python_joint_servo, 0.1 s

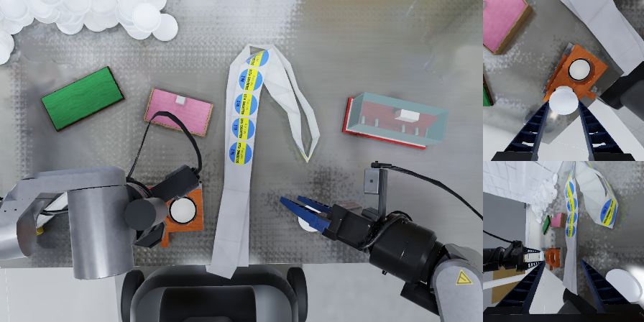R joints 16 -41 -2 -115 86 -57 92, 283 -154 107, 39 78 -50, 1 -54 -84, 71. L joints -66 51 -72 -120 69 83 62, 268 119 84, -1 -1 -100, -82 -57 1, 53. Camera 315 -28 839, 6 -4 -100, -1 -100 4
right.servo_j([0.277, -0.714, -0.039, -2.010, 1.502, -0.992, 1.612])
right.gripper.move(0.071)
left.servo_j([-1.153, 0.892, -1.259, -2.094, 1.210, 1.448, 1.088])
left.gripper.move(0.053)

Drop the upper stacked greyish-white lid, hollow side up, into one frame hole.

right.servo_j([0.393, -0.763, -0.027, -2.185, 1.818, -0.935, 1.474])
right.gripper.move(0.073)
left.servo_j([-1.129, 0.915, -1.283, -2.126, 1.171, 1.433, 1.098])
left.gripper.move(0.012)
